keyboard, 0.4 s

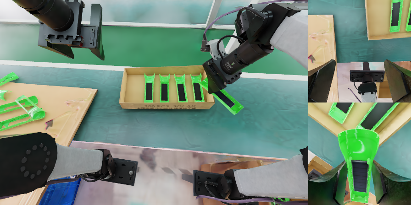R 212 388 268, -29 94 19, 79 13 60, 41. L -194 237 283, 5 90 44, 99 0 -11, 87. Camera 549, -2 88 47, 100 2 0

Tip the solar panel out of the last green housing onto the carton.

R> d42 f5 s14 i1 q5 l1 x41
